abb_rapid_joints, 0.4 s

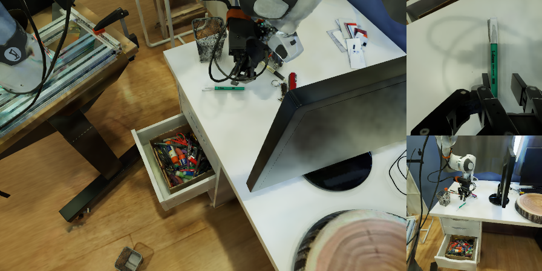R joints 33 48 11 -93 -8 119 8, 398 -419 62, -23 28 -93, 76 65 0, 33. Camera -42 -685 662, 34 31 -89, 66 -75 0
MoveAbsJ [33.5,47.5,11.0,-93.3,-8.4,118.6,8.4], vmax, fine, tool0;
g_MoveTo 32.6;

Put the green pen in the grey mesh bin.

MoveAbsJ [34.4,53.2,10.0,-90.8,-9.1,122.9,8.6], vmax, fine, tool0;
g_MoveTo 31.8;
